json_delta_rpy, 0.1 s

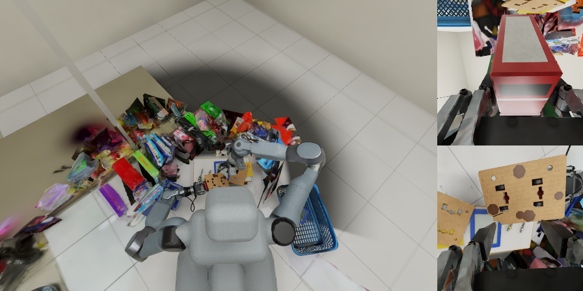R 399 0 363, -12 38 -92, -17 90 39, 66. L 348 74 272, 27 -96 -9, 96 27 0, 50. Camera -85 35 1647, 47 -1 -88, -3 -100 -1

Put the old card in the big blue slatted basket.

{"right": {"position": {"x": -7.0, "y": 1.0, "z": -1.8}, "rotation": {"roll": 0.5, "pitch": 0.2, "yaw": 0.3}, "grip": 0.66}, "left": {"grip": 0.09}}
